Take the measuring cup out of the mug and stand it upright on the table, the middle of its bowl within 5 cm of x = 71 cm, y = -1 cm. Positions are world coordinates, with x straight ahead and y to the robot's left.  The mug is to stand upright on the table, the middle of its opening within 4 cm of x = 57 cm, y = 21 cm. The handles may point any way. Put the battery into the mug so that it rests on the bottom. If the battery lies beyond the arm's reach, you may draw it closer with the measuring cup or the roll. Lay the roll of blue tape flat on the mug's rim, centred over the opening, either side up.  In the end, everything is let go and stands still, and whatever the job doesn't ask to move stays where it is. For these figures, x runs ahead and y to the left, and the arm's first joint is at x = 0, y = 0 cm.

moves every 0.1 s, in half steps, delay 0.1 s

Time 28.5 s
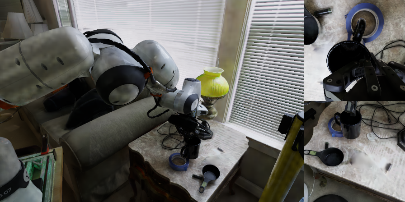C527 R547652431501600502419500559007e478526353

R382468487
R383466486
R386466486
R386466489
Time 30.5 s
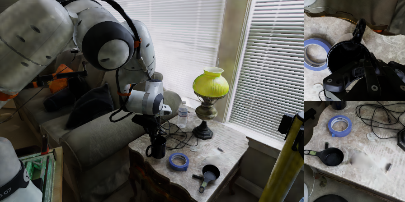C527 R504653433499600501419499559007e471508355

R493486498
R493486498
R493484498
R493484498
R493484498
R496486496
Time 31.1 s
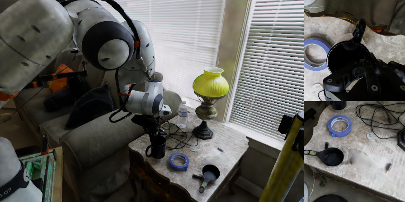C527 R504654433499600501419499558007e471508355

R498486494
R500490494
R502496496
hold
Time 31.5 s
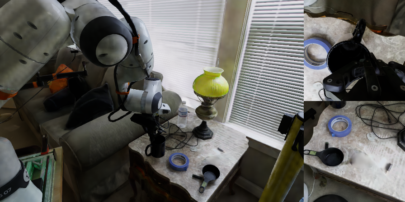C527 R503652433500600501418500558007e470506355

hold
R499504501
R500504503
R498502504
R500502503
R500502503
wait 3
R502516506
R505532506
R507546507
